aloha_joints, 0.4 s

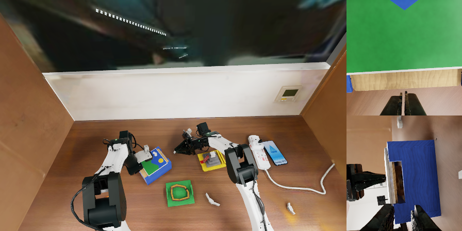R joints 17 149 114 -30 -76 25, 454 68 74, -20 96 -22, 4 -21 -98, 15. L joints 7 102 74 -58 8 67, 337 272 92, 9 -14 -99, -86 -51 0, 0. Camera -49 68 882, 69 2 -72, 0 -100 -3
[0.122, 1.787, 1.299, -1.019, 0.144, 1.165, 0.00, 0.299, 2.601, 1.990, -0.528, -1.325, 0.438, 0.17]

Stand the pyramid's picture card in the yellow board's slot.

[0.121, 1.787, 1.299, -1.019, 0.144, 1.163, 0.00, 0.315, 2.587, 1.952, -0.404, -1.342, 0.448, 0.16]
